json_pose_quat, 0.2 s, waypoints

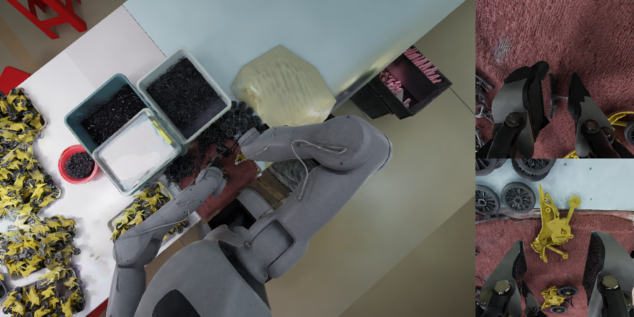R 228 -389 76, 0 -1 -100, -100 -4 0, 49. L 289 -226 19, 25 -20 -95, -93 -33 -18, 15. Camera 206 -293 930, 4 -3 -100, -64 -77 0
{"right": {"position": [0.228, -0.389, 0.076], "rotation": [0.005, 0.719, -0.695, 0.005], "gripper": 0.049}, "left": {"position": [0.289, -0.226, 0.019], "rotation": [0.008, 0.799, -0.578, 0.165], "gripper": 0.015}}

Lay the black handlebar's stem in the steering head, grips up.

{"right": {"rotation": [0.006, 0.719, -0.695, 0.006], "gripper": 0.050}, "left": {"position": [0.291, -0.225, 0.011], "rotation": [0.004, 0.799, -0.578, 0.166]}}
